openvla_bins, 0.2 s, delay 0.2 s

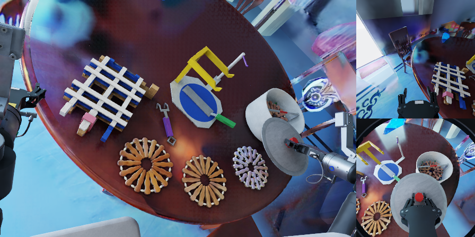R 382 81 844, -37 -26 89, 89 19 42, 27. L -333 -69 514, -35 -47 81, 87 14 46, 70. Camera 697, 46 -44 -77

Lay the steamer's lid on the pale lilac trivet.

121 138 129 128 129 128 0 128 128 128 128 128 128 255
